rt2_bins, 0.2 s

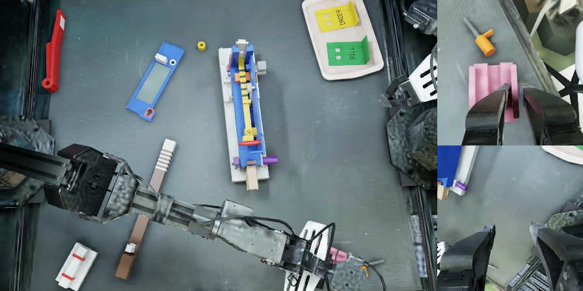R 39 -299 225, 7 39 -92, 48 -82 -31, 38. L -261 -194 38, -27 -56 -78, -92 40 3, 6. Camera -199 8 874, 24 0 -97, -4 -100 -1

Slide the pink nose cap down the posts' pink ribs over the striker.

0 130 139 138 120 152 117 86 135 134 143 135 121 138 255
